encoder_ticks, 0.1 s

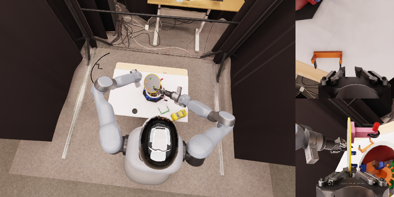R joints -9 46 -63 82 107 -4 -22, 504 19 167, 37 87 -33, 43 -47 -77, 4. L joints -21 -65 96 -65 23 5 47, 639 251 72, 40 24 -88, -52 85 0, 24. Camera -1 42 1400, 31 2 -95, 10 -99 1
1940,2572,1333,2977,3261,2004,1798,4,1805,1311,3142,1305,2315,2108,2579,24

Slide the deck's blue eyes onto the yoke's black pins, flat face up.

1940,2574,1337,2970,3294,1977,1793,0,1805,1311,3142,1305,2315,2108,2579,24
